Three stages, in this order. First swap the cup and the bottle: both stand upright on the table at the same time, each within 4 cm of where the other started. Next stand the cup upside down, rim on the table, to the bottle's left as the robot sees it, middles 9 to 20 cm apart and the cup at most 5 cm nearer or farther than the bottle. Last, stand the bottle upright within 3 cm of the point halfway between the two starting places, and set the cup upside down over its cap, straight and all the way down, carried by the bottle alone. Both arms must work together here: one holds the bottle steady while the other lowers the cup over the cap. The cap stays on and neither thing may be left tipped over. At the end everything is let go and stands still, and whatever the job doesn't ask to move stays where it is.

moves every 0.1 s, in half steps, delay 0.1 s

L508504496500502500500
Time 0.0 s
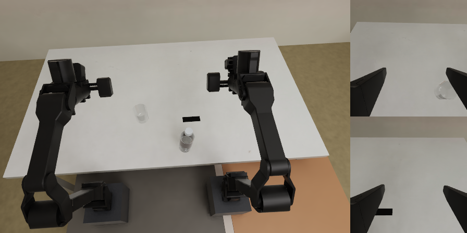C560 R549649381495564577600500506086 L422647372494563577600498509087

L518508491500506500500
L547524476500516500500
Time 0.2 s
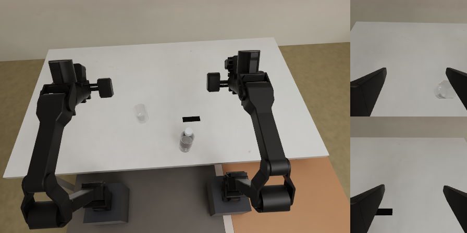C560 R549649381495564577600500506086 L424648371495564577600498508086

L572536464502524500500
L592546453504532500500
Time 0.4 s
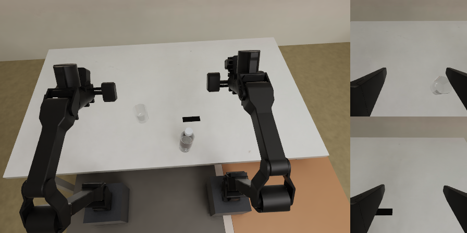C560 R549649381495564577600500506086 L431652367502563577600498500086

L600550449502536502500
L603550447502540502500
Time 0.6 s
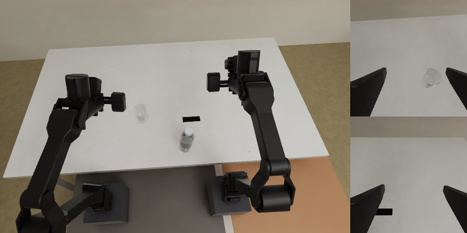C560 R549649380495564577600500506086 L441657362512562577599498487086

L605550445502542500500
L603550445504542500500
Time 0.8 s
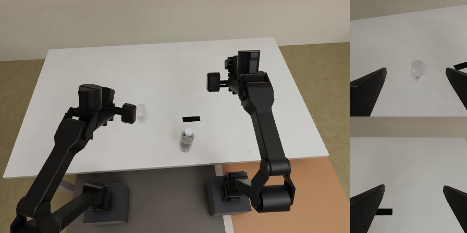C560 R549649380495564577600500506086 L452662356523562575596498473086

L605548445504544500500
L603550447504544500500
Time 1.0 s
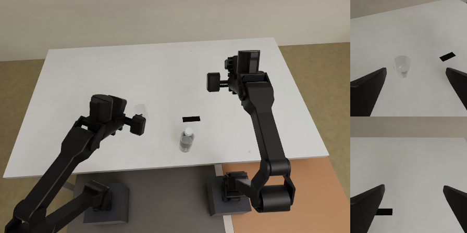C560 R549649380495564577600500506086 L463667350535561571591498458086

L603550445502544500500
L605550445502544498500
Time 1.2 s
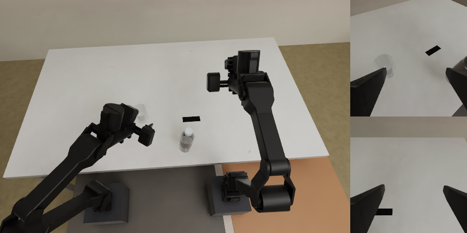C560 R549649380495564577600500506086 L473672344545560566583498444086

L605550445502542498500
L599548447504538500500
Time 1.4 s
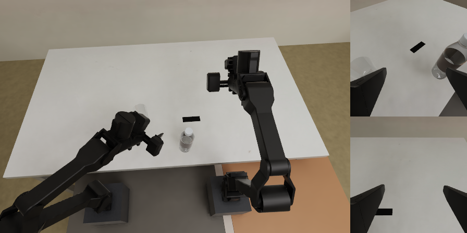C560 R549649380495564577600500506086 L483677339555560558574498432086

L594544449504536500500
L566532465502526500500
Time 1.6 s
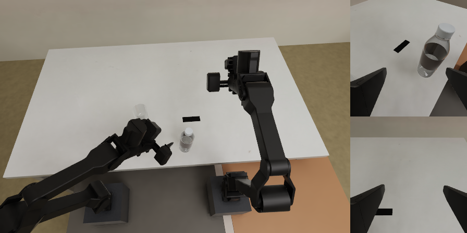C560 R549649380495564577600500506086 L493682333562559551564499423086

L543520478500516500500
L520510491500506500500
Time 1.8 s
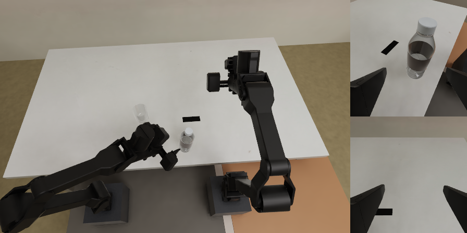C560 R549649380495564577600500506086 L497684331565559548560499420086

L506504496
hold
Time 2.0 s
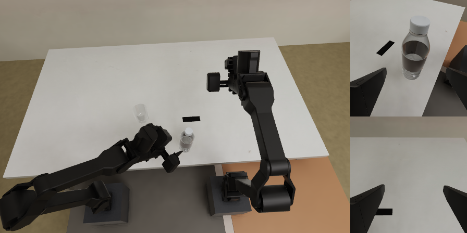C560 R549649380495564577600500506086 L498685330566559547559499419086

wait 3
L508502506
L517506511
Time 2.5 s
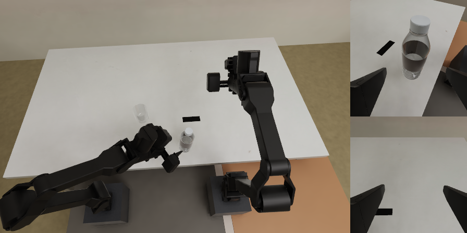C560 R549649380495564577600500506086 L499685331565559547559499419086

L535516526
L552528535
